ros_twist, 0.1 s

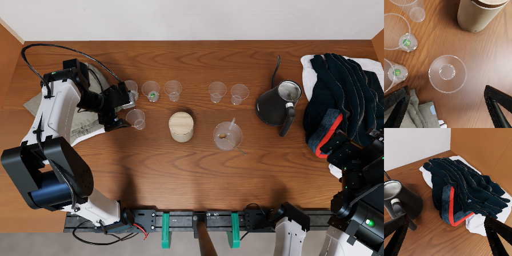R 199 -388 270, 70 -50 -50, -58 -81 0, 95. L 348 256 126, 11 -46 -88, -97 -26 1, 94. Camera 60 32 786, 33 -1 -94, 0 -100 0

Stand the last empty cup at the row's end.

right_twist: {linear: {x: 0.000, y: 0.000, z: 0.000}, angular: {x: 0.00, y: 0.00, z: 0.00}}
right_gripper: {position: 0.095}
left_twist: {linear: {x: 0.000, y: 0.000, z: 0.000}, angular: {x: 0.00, y: 0.00, z: 0.00}}
left_gripper: {position: 0.095}
